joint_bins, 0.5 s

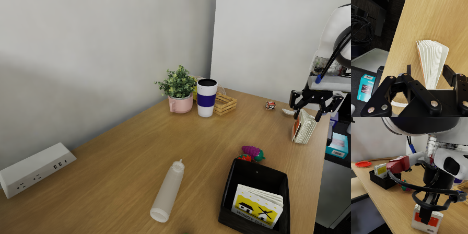R joints 0 10 -20 -141 7 149 43, 444 -174 89, -2 1 -100, 94 33 -2, 63. Camera 482 518 443, 54 -64 -54, -78 -62 -3

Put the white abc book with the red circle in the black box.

126 128 130 129 128 127 127 0
